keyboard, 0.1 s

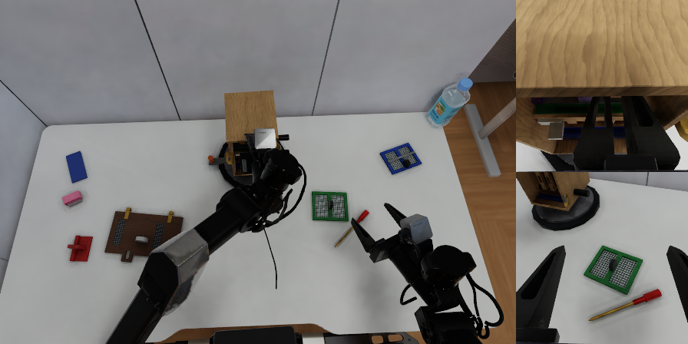R 236 701 224, -43 26 86, 90 10 42, 83. L 5 713 413, -7 35 93, 100 0 7, 12. Camera 879, -1 91 42, 100 1 0

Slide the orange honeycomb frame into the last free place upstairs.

L> w2 x12
